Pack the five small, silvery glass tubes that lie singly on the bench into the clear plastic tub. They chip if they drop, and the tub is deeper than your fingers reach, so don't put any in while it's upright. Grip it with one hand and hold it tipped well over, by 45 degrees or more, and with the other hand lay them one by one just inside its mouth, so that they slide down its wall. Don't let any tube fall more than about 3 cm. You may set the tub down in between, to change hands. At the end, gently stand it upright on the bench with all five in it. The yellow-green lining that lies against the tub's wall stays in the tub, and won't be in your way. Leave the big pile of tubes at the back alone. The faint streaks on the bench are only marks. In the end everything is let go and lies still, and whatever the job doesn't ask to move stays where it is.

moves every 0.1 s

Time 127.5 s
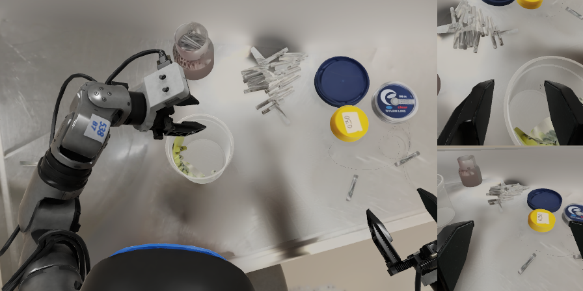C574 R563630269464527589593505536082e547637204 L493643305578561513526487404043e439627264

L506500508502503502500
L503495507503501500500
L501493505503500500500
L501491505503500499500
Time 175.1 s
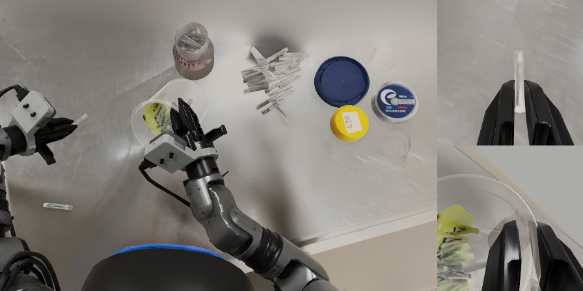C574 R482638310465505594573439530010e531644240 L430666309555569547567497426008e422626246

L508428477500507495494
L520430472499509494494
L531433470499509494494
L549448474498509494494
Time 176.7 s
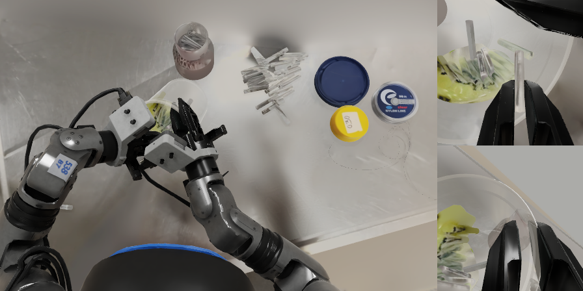C574 R482638310465505594573439530010e531644240 L477654298569568527550483415008e428631250

L504503507
L501498506
L501497505
L500495505
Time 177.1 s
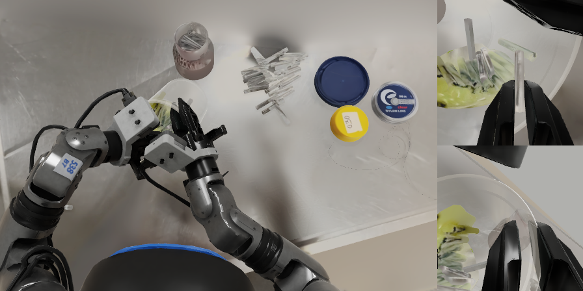C574 R482638310465505594573439530010e531644240 L478656298568568527550484415008e429632250

L500495505
L500495505
L500495504
L500496504
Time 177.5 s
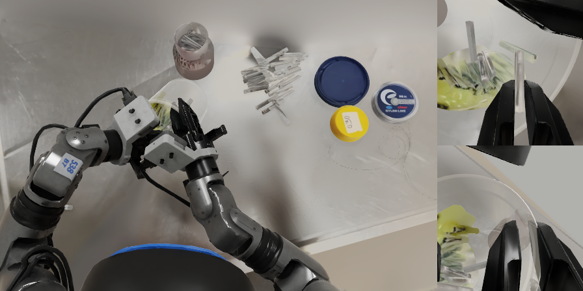C574 R482638310465505594573439530010e531644240 L478655299568568528551485415008e429632251

L500497503
L500498502
hold
hold
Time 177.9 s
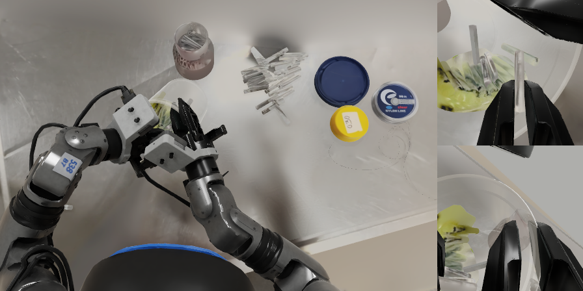C574 R482638310465505594573439530010e531644240 L478655299568567529551486415008e429632251

hold
hold
L500500500500500500514
L500500500500500500511
L500500500500500500507
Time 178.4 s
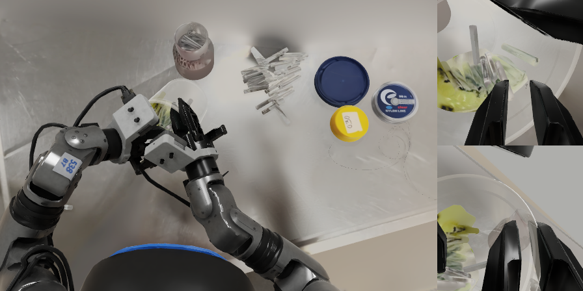C574 R482638310465505594573439530010e531644240 L478655299568567529551486415018e429632251

hold
hold
hold
L496496498
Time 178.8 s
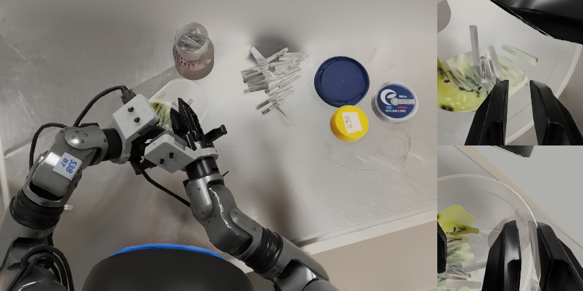C574 R482638310465505594573439530010e531644240 L478655299568567530551486415018e428631250

L492492497
L482482491
L475475487
L459480478498503501500
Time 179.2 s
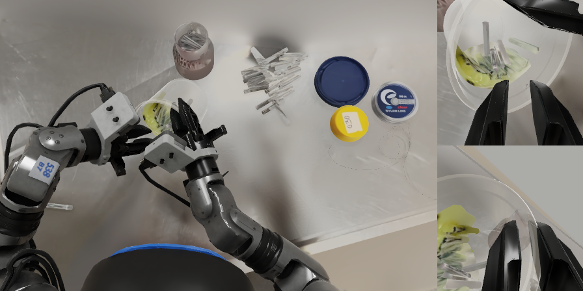C574 R482638310465505594573439530010e531644240 L470649297567568530552487415018e423627247

L448489471498504502500
L440500467500507505505
L439504470503509506505
L436511473506510508509
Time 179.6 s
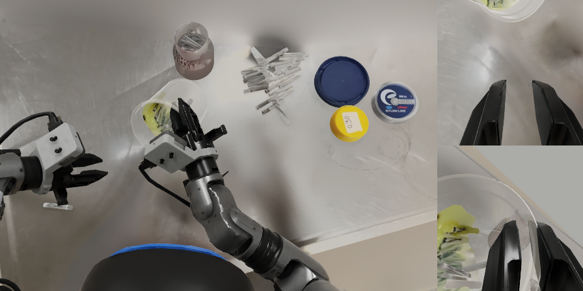C574 R482638310465505594573439530010e531644240 L448652284564573522546486412024e415619230

L435516474506510510507
L438520476506509511510
L443523476504508510507
L454523479503507509509
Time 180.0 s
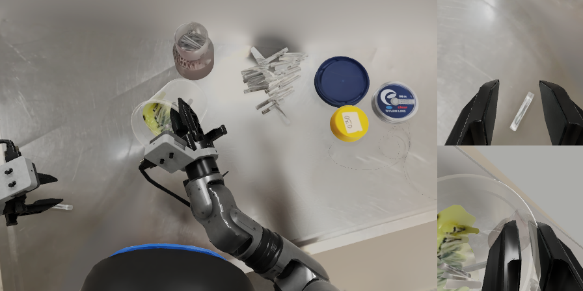C574 R482638310465505594573439530010e531644240 L430658276559578521539495408035e415619222

L462522480501506508506e499495497
L476518485500504505500e498492500
L486515489499502502500
L495508495
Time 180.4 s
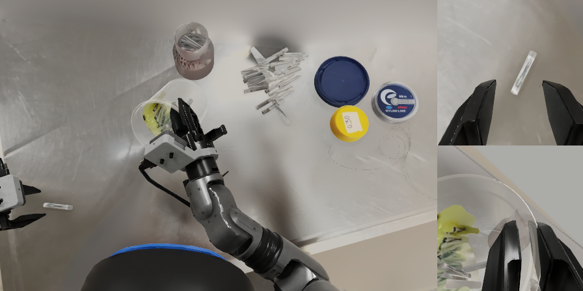C574 R482638310465505594573439530010e531644240 L420665271554582519533500406040e415618221

L497504496
L499502497
L499501497
L499501497
L499501497
